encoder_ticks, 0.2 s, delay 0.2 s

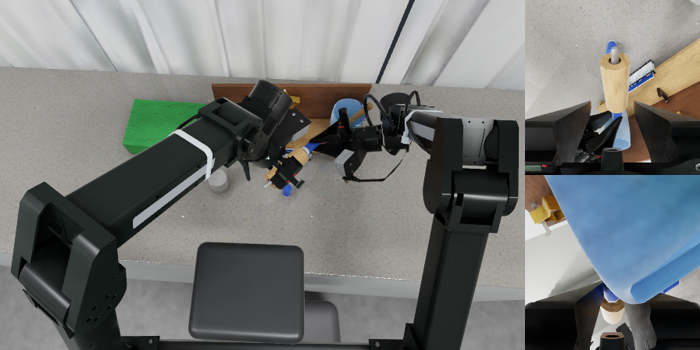R joints -3 139 89 -35 -70 -155, 442 -120 129, 8 93 -37, -40 -31 -86, 20. L joints -36 116 88 -42 8 12, 363 -32 197, 18 -32 -93, 75 66 -8, 50. Camera 90 -10 814, 37 2 -93, 0 -100 -2
2009,3627,3062,1649,1248,284,20,1644,3363,3049,1565,2142,2185,50

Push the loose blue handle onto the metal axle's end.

2009,3627,3062,1649,1247,285,5,1674,3179,2749,1860,2238,2178,50
